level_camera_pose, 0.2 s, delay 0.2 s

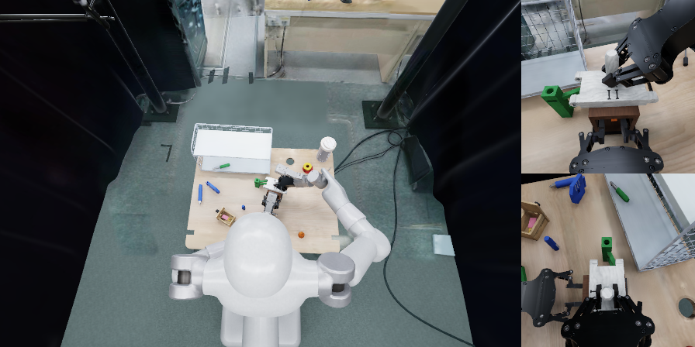R 76 1284 476, -68 70 20, 27 -1 96, 17. L 55 1341 418, 23 50 84, 96 1 -27, 26. Camera 1415, -1 92 38, 100 1 0
R519821369432570520527499596017 L514835355523550584596501473026

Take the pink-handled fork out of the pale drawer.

R519822368432571519527500596000 L514831342548557567573516434026
